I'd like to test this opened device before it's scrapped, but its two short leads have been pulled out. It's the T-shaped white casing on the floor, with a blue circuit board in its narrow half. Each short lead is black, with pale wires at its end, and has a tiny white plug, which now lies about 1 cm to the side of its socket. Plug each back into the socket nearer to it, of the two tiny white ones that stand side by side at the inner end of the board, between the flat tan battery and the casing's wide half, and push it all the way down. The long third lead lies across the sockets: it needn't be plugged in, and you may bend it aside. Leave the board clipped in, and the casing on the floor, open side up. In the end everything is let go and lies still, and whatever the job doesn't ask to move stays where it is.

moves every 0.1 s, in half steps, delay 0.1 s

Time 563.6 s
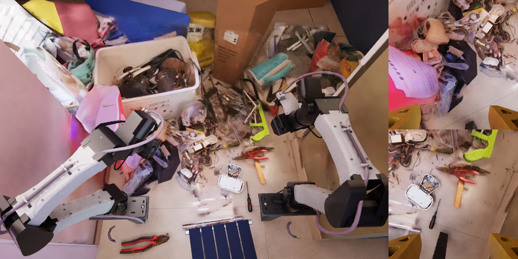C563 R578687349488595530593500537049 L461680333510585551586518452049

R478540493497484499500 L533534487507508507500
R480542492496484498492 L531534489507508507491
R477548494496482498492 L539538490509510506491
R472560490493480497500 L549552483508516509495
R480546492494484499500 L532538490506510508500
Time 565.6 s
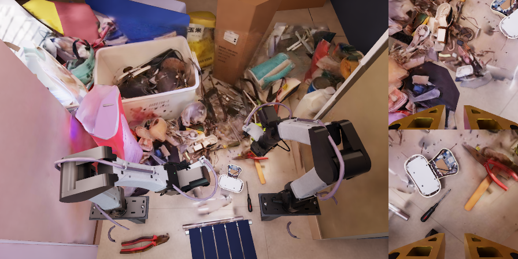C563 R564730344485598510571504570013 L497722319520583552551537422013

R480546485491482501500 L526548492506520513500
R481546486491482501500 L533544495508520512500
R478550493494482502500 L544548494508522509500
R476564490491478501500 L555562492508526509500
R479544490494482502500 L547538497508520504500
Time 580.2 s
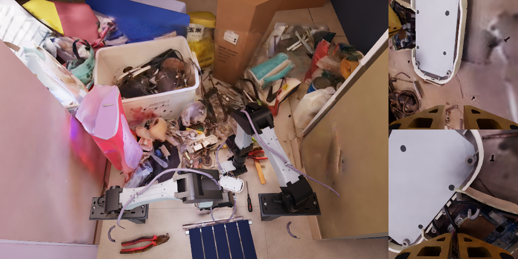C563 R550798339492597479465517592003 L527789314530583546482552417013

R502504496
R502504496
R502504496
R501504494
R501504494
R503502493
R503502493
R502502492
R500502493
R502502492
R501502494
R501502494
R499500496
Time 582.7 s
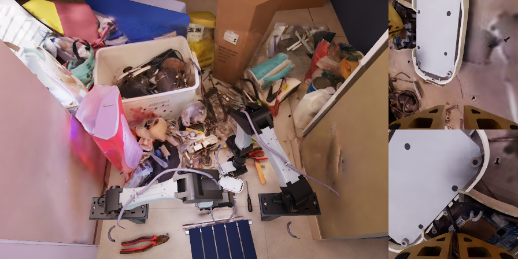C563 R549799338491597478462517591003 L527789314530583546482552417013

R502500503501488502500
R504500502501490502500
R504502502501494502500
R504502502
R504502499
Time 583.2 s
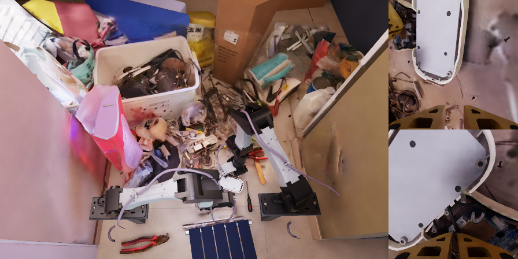C563 R549799338491597478457516589003 L527789314530583546482552417013

R504502499
R504502499
R504502499
R504502499
R504502499
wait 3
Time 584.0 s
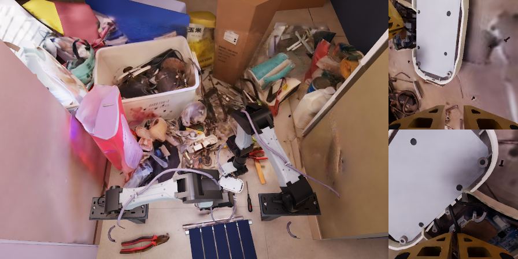C563 R550799338491597478456516588003 L527789314530583546482552417013

hold
hold
R499500503
hold
R498500504
R498502504
R498502504
R498502504
R498504504
R498502504
R498502504
R498502504
R498500504
R498500504
R498502504
R498502504
R498500504
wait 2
R498500504
R498500504
hold
R501500502498498501500
R501502502495498503500
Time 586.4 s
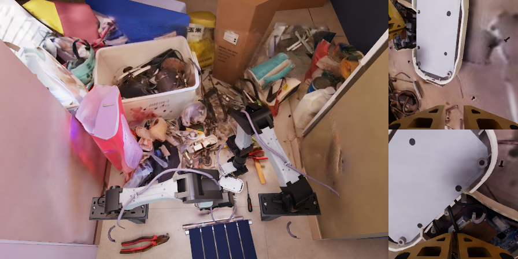C563 R550799338491597478456516588003 L527789314530583546482552417013

R499502503495498506500
R498504501493498507500
R497504499495498506500
R497506499499496506500
R497508499
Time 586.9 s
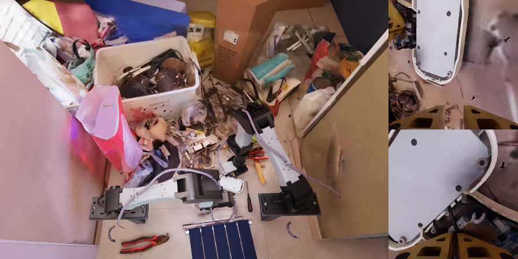C563 R550799338490596474456519588003 L527789314530583546482552417013

R496510498
R498508497
R498508497
R498508497
R498508497
R498508497
R498508497
R498508497
R498508497
R498508497
R498508497
R498508497
R498508497
R498508497
R498508497
R498508497504500502500
R498508497507500503500
R501508497508500502500
R501508497510500500500
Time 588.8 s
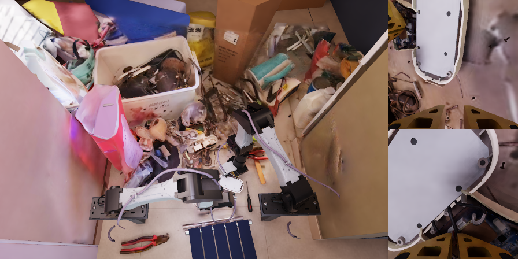C563 R550800338489596475455518587003 L527789314530583546482552417013

R501508497512500499500
R501508497509500499500
R501508497506500498500
R499508498
R499508498
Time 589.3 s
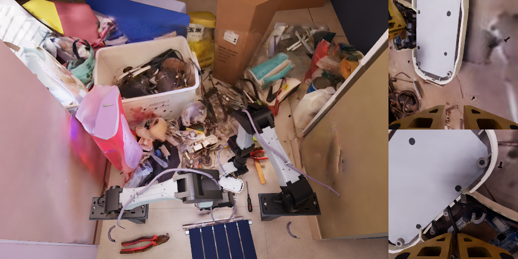C563 R550800338488597478455514588003 L527789314530583546482552417013

R499506498
R499508498
R499508498
R499508498
R499508498
R499508498
R499508498
R499508498
R499508498
R499508496
R500510493
R501510494
R501510494
R499506498
R498502501502500499500
R498500504
R496496508
R497496509
R497498509
R497498509
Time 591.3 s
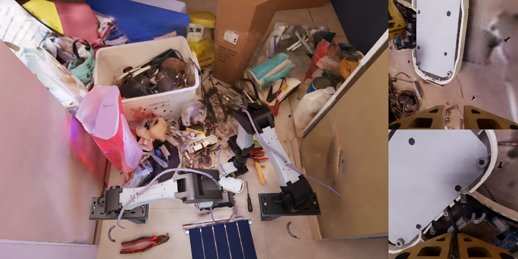C563 R550800338488597478455514588003 L527789314530583546482552417013

R497498509
R497498509
R497498509
R497498509
R497498509
R497498509
R497498509
R497498509
R497498509
R497498509
R499498506
R500498500
R502496499503500501514
R502496499503500501506
R502496496
R504496492
R502496496
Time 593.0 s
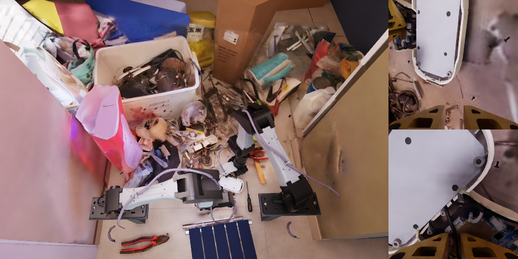C563 R550800339487597479455513589008 L527789314530583546482552417013

R502496496
R504496495
R503490498
R503484498
R500480500
R496478508500502500500
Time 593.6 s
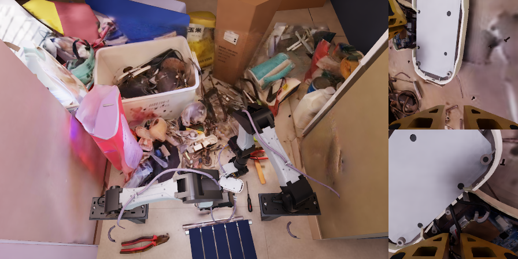C563 R551800338489597479455514588007 L527789314530583546482552417013

R491472516499516498500
R488468518497530495500
R482468517495540493500
R476470519494544492500
R474476518494546492505
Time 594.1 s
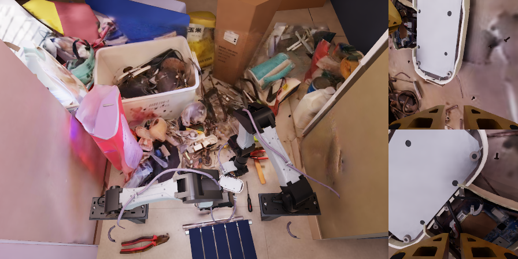C563 R550798338489597478468518593007 L527789314530583546482552417013

R467480523496548491505
R465484526497548492500
R465488524497548492500
R473488521499536496500
R476492514497536495500
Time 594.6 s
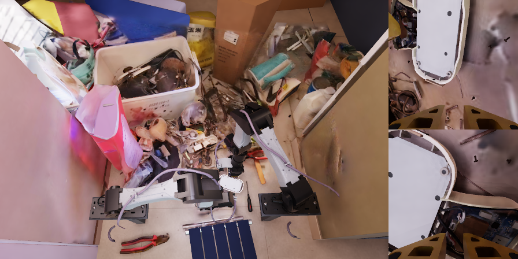C563 R547797339490597478496522597012 L527789314530583546482552417013

R478496510494536495500
R480498509495530496500
R485500503495526496500
R491504494492524496500
R492504491493518497500
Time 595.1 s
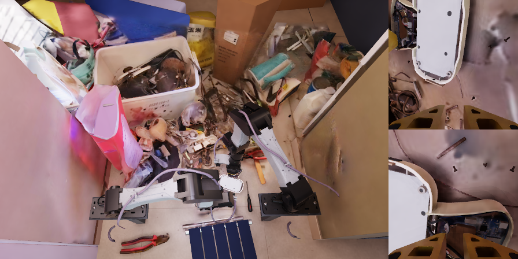C563 R545797342490597479516522596012 L527789314530583546482552417013

R493504490494510499500
R495502486493504500500
R497502488493502500500
R497502488494500502500
R495502489
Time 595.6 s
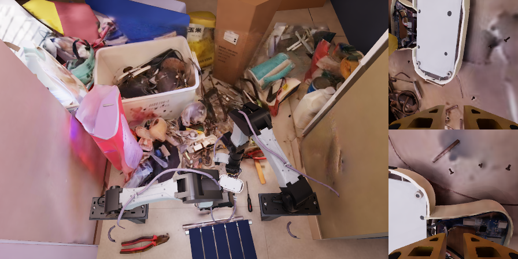C563 R544797342490597479522523595012 L527789314530583546482552417013

R496502491
R495500493
R496500498
hold
hold
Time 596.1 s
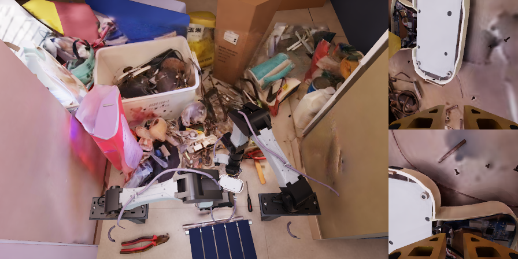C563 R544797341489597477522525594012 L527789314530583546482552417013

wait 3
R502502496
R502506496499500498500
R503506493
R502508496
R501506497
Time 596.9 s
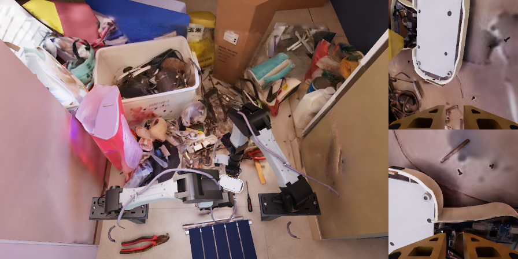C563 R544798340489597476521526594012 L527789314530583546482552417013

R500504500
R499502503
R498502504
R499502503
R499502503
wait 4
R501500502
R499500503
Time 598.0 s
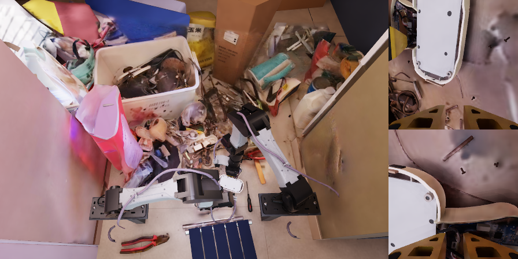C563 R544799339490596475522526594012 L527789314530583546482552417013

R499502503
R499502506
R499502506
R501500504
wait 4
R499500503500500500495
R499500503500500500495
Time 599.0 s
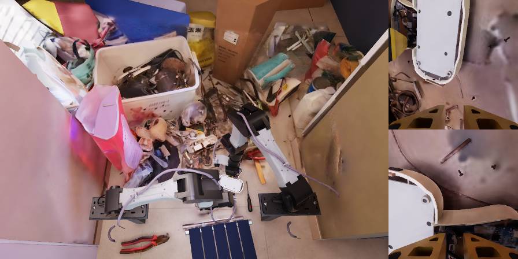C563 R544799340489596476522526594010 L527789314530583546482552417012

R501500502502500499495
R502500499500500500495
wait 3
R502498499500500500505
R501496497
R501494497
R501490497
R499490496
R499488498
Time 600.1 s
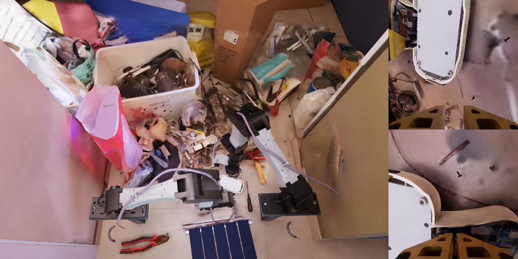C563 R544799340489596476522526594002 L527789314530583546482552417012

R497488499
R496488501
R495488503
R493488505
R493488505
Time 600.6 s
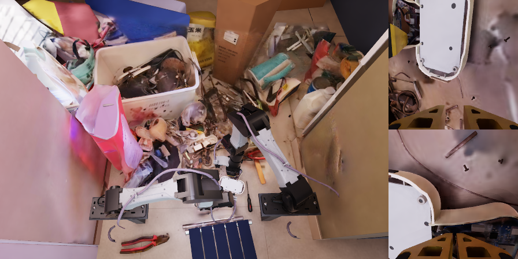C563 R544799338490596475522527594002 L527789314530583546482552417012

R495488506
R491488508
R489490512
R489492515
R492494513
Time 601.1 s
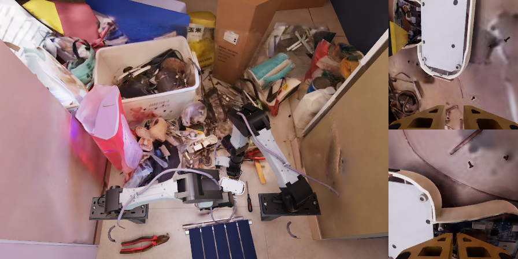C563 R545799338490596474522527594002 L527789314530583546482552417012

R494496509
R495498506
R498500504
hold
hold
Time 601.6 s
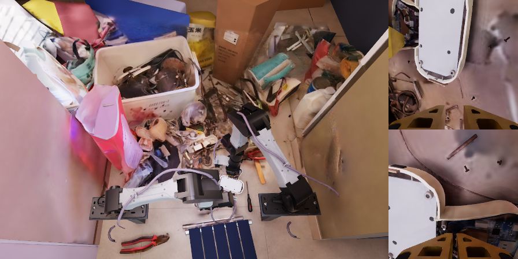C563 R544798339490596475522526594002 L527789314530583546482552417012

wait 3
R501500502499512498500
R501500502498522494500
R504500499497534492500
R507500500496540491500
R509500499495540489500
R512498497493540490500
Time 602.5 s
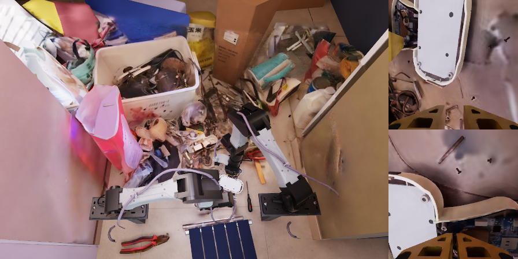C563 R544798339489597477536526590002 L527789314530583546482552417012

R511498495493534490500
R513498494494530492500
R511500495495522493500
R513500494497514495500
R511500495498508497500
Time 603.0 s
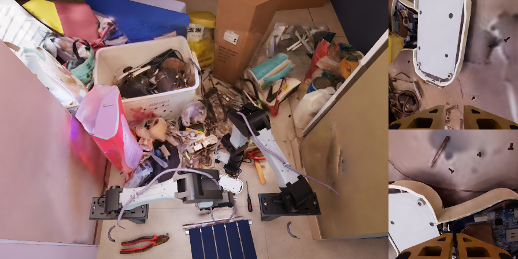C563 R544798339489597477551526582002 L527789314530583546482552417012

R513500494498506497500
R513498494
R511498495
R511500495
R508502497
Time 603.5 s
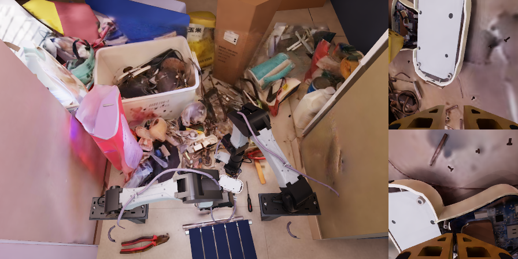C563 R544798339489597476553526581002 L527789314530583546482552417012

R507502495
R505502497
R505500497
R502500496
R502500496
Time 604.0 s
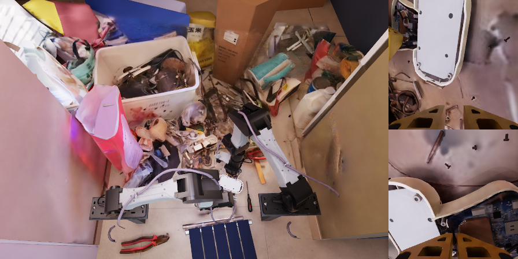C563 R545798339490597476554525580002 L527789314530583546482552417012

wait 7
R498502501
R499502503
R499502506
R498504508
R498504508
R500504510
R500504510
R498504508
R497504509
R497504509
R497504507
R501504502
R502504496
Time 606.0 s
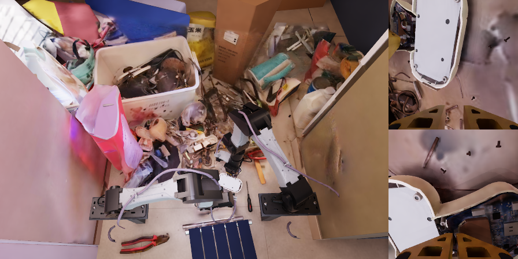C563 R544798341489597478554525580002 L527789314530583546482552417012

R504504495
R503504493
R503504493
R503504493
R504504495
R503504493
R503504493
R503502493
R503502493
R503502493
R503502493
R502500496
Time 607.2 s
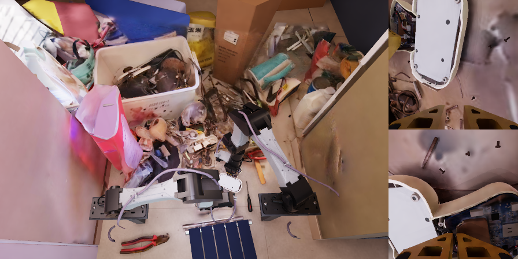C563 R545798341489597477554525580002 L527789314530583546482552417012

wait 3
R502500499500506500500
R502500499499510498500
R503500498499514498500
R503500501498518497500
R503500501498518497500
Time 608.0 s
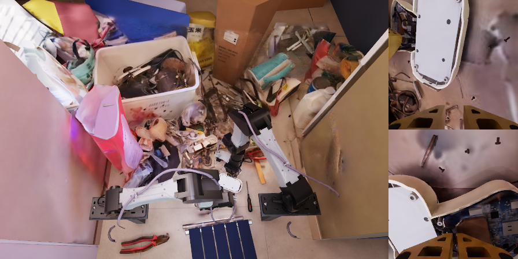C563 R545798340489597477557525579002 L527789314530583546482552417012

R501502502499518498500
R501502502499514498500
R501502502499514498500
R498502501500510500500
R498502501500508500500
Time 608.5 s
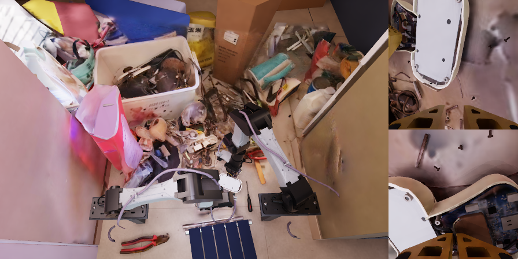C563 R546798340489597477563525574002 L527789314530583546482552417012

hold
hold
hold
hold
R498500501
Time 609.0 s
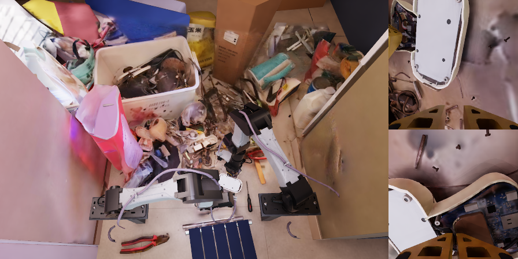C563 R546798340489597477565525572002 L527789314530583546482552417012

R498500501500504500500
R498500501500506500500
R498500501499508498500
R498500501499508498500
R498502501499510498500
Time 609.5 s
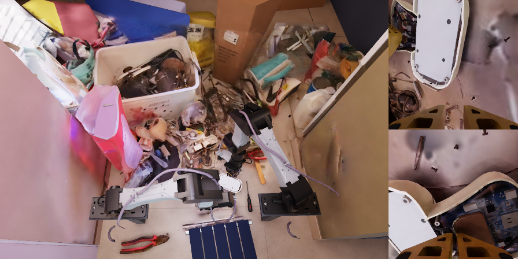C563 R546798340489597477567524570002 L527789314530583546482552417012

R497502502499508498500
R498502501499508498500
R498502504
R498502504
R498502504
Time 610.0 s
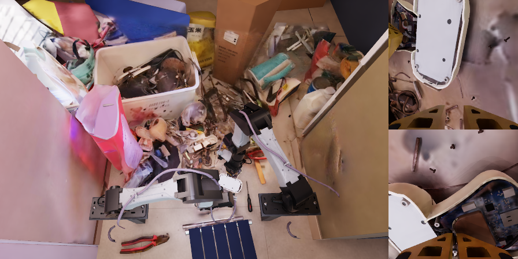C563 R546799340489597476571524566002 L527789314530583546482552417012

R498502504
R498502504
hold
hold
hold
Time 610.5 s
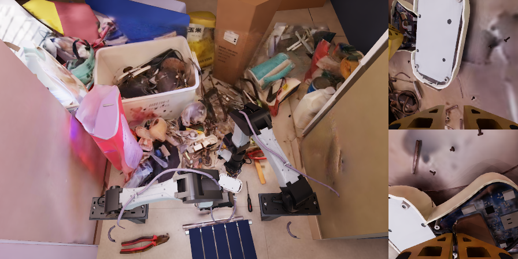C563 R545799341489597477571524566002 L527789314530583546482552417012

hold
hold
R499498503
R500498500
R499496503
R499496503
R499496503
R498496504
R498496504
R498498504
R498498504
R498498504
R498498504
R498498504
R498498504
R498498504
R498498504
R498498504
R498498504
R498498504
R498498504
R498498504
R499498503
R499498503
hold
hold
R498496501
R498496501
R498496501
R498494501
R498494501
R497496502
R497496502
R498496501
R498496501
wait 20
R500502500
R500502500501498502500
R498502501
hold
hold
hold
hold
hold
hold
hold
hold
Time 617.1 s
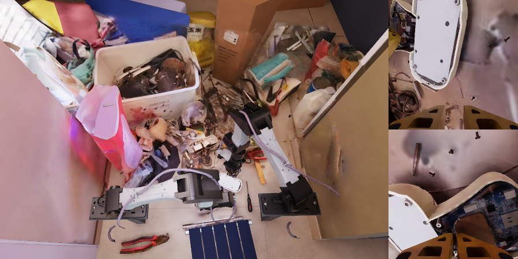C563 R545798341489597477571524566002 L527789314530583546482552417012

R500502500
R499502503
hold
R498502504
R496504505503504501500
R497504507502506499500
R499504503499508498500
R499504503499508498500
R498504504500508500500
R499504506502506499500
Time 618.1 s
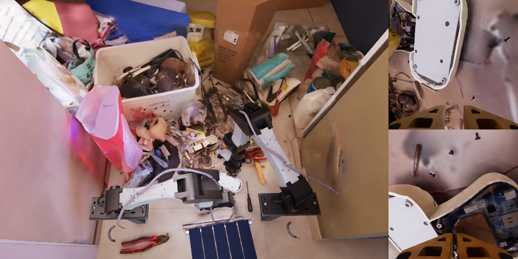C563 R545798341488597477572524565002 L527789314530583546482552417012

R499504503
R501504502
R501504502
R501504502
R501504502
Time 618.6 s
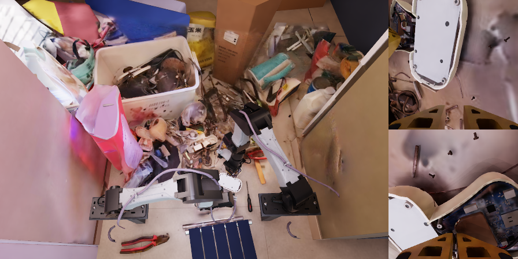C563 R545798341488597477573524564002 L527789314530583546482552417012

hold
hold
R503504498
R503502498
R503502498
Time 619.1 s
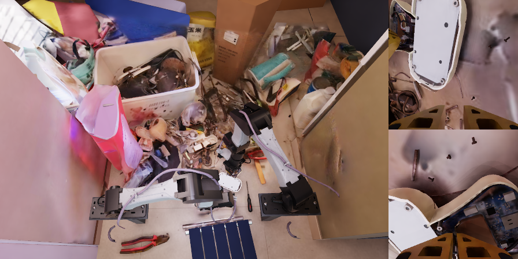C563 R544798342488597478574524563002 L527789314530583546482552417012

R503502498
R503502498
R503502498
R502500499
R501500502500502500500
hold
hold
hold
R502500499
hold
R502502499
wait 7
R500498500
R498496501
R499496503
R499496503
R499496503
R501496502
R501496502
hold
R501498502
hold
hold
hold
hold
hold
R502498503
R504498502
R504498502502502499500
R506498501
R504498499
R504498499
R504498499
R503498498
hold
hold
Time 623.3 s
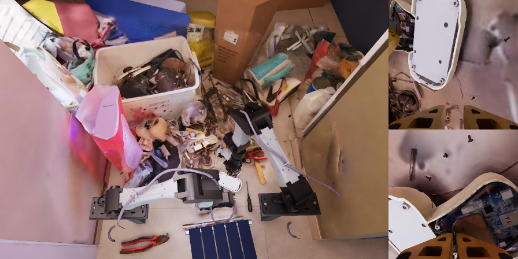C563 R545799342488597478575523563002 L527789314530583546482553417012

R496498501
R494498502
R494498502
R494498502
R494498502
R496498501
R497498502
R497498502
R497498502
R497498502
R497498502
R497498502
hold
R496498501
R496498501
R497500502
hold
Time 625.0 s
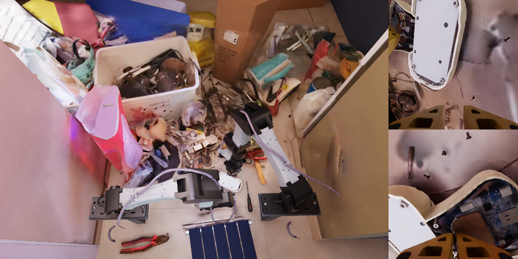C563 R546799342488597478575523562002 L527789314530583546482552417012

R497500502502498499500
hold
hold
R497502502
hold
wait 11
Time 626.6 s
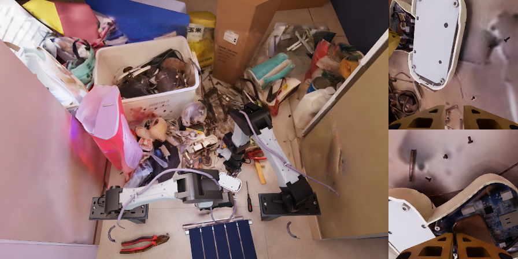C563 R545799342489597479574522563002 L527789314530583546482552417012

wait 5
R500502500500502500500
R499502498499504498500
R501502497499508498500
R501504497498510497500
R502504496498510497500
R504504495498510497500
R504504492496506498500
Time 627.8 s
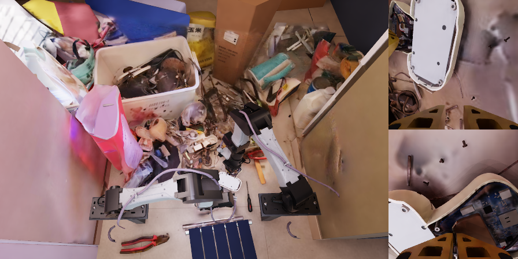C563 R545799343489597480578521559002 L527789314530583546482552417012

R504504492
R504504492
R504504492
R504504492
R504504492
R504504492
R504504492
R504504492
R504502492
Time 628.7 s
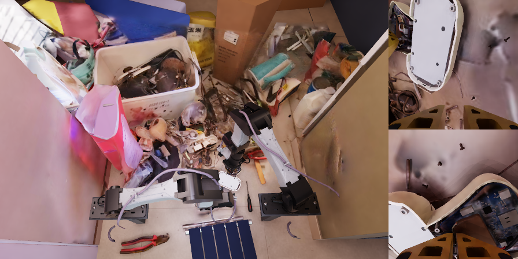C563 R545799343489597480579521558002 L527789314530583546482552417012

R503502493
R501500494
R501500494
R501500494
R502500496
R502500496
R501500494
R499500496
R501500494
R502500496
R502500496
R502500496499502503500
R502500496499506506500
R502500496498508508500
R499500503498510508500
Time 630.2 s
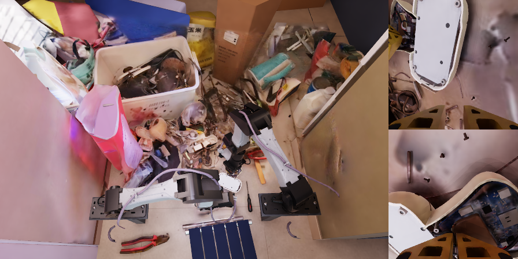C563 R545799341488597478579523557001 L527789314530583546482552417012

R500500507500510510500
R500500507501510512500
R500500507501512512500
R500500507501512512500
R502500506501510509500
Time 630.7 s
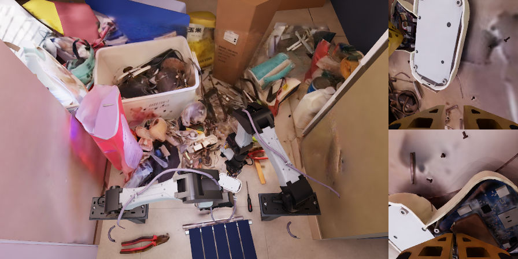C563 R545799341480596478581529552001 L527789314530583546482552417012

R500500507501510509500
R501500504502508506500
R501500504501506504500
R500498507501504504500
R498498511
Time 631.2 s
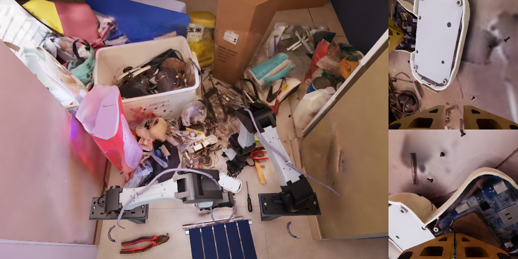C563 R546799341476595478582532548000 L527789314530583546482552417012

R498498511
R498498511
R498498511
R497500509
R498500508
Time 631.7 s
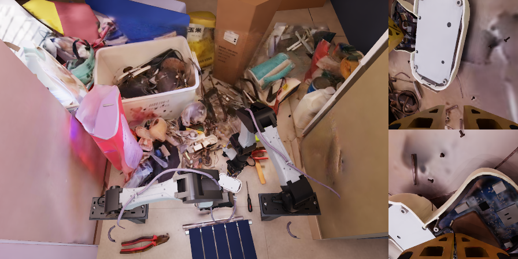C563 R546799341474594478582533547000 L527789314530583546482552417012

R497500507
R499500506
R499500506
R498500504
R498500504
R498500504
R498498504
R498498504
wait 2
R498498501501500497514
R498498501501498494511
R500498500499496488505
R500498500500494483500
